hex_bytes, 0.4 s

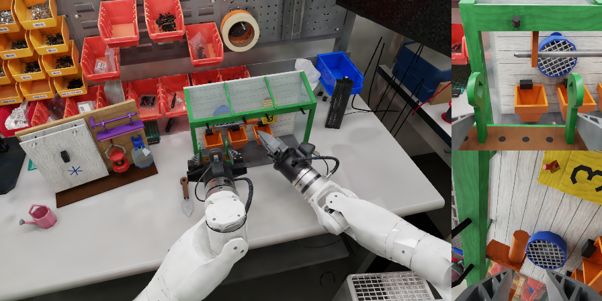R 75 621 634, -63 -22 74, 12 92 37, 26. L -53 625 573, -12 30 95, 99 -1 13, 77. Camera 774, -3 73 69, 100 3 0

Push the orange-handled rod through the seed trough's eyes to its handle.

85B7DC7EC8787E2923B1683E9528E58888EE7F2900
